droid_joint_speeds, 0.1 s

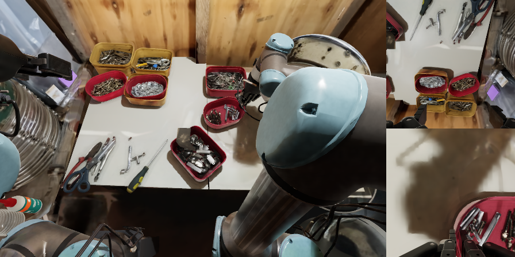R joints 75 -70 110 -124 -83 -35, 547 -227 45, -5 14 -99, -33 93 15, 9. L joints 72 -126 111 -103 -82 -15, 380 307 422, 48 -1 -88, 1 100 0, 87. Camera 74 10 762, 45 -3 -89, -2 -100 2

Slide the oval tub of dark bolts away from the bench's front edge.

[0.01, 0.01, -0.02, 0.00, 0.00, 0.01, 1.00, 0.00, 0.00, 0.00, 0.00, 0.00, 0.00, 0.00]
